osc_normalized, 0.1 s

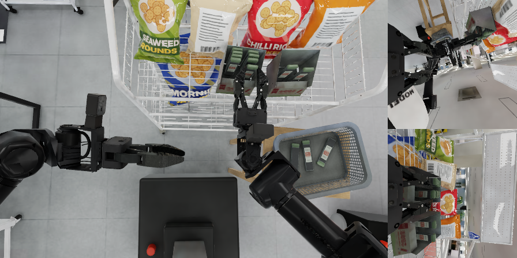R 530 -181 102, 99 -10 -4, -10 -99 1, 36. L 293 22 194, -9 -100 1, -28 4 96, 43. Camera 300 6 697, 11 -3 -99, -2 -100 3

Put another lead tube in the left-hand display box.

[-0.068, 0.004, -0.004, 0.000, 0.000, 0.000, 0.26, 0.000, 0.000, 0.000, 0.000, 0.000, 0.000, 0.07]
